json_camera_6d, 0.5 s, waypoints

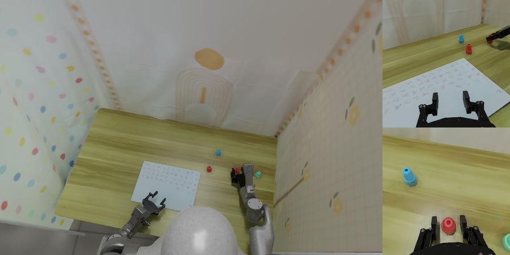R 229 212 1306, -11 -50 86, 99 -10 7, 37. L -144 315 1197, 60 -58 56, 78 57 -25, 42. Camera 1300, 2 -42 -91
{"right": {"position": [0.229, 0.212, 1.306], "rotation": [-0.049, -0.860, -0.508, 0.993, -0.096, 0.067], "gripper": 0.037}, "left": {"position": [-0.144, 0.315, 1.197], "rotation": [0.175, -0.582, -0.794, 0.784, 0.571, -0.245], "gripper": 0.042}}

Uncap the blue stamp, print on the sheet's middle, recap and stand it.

{"right": {"position": [0.226, 0.223, 1.278], "rotation": [-0.054, -0.856, -0.514, 0.992, -0.106, 0.073], "gripper": 0.038}, "left": {"position": [-0.145, 0.316, 1.197], "rotation": [0.176, -0.583, -0.793, 0.784, 0.570, -0.246], "gripper": 0.043}}
